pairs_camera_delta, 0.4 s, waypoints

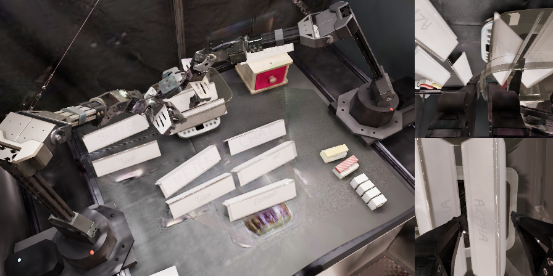R -66 -134 1133, -38 48 79, -42 -85 32, 63. L -72 -59 1022, 66 16 73, -40 -75 53, 3. Camera 928, 0 -57 -82

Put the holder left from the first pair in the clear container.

R: position x=+33 y=-55 z=-75 rotation rx=-1.0 ry=-1.0 rz=+0.3 grip=+1 | L: position x=+0 y=+0 z=+0 grip=-3
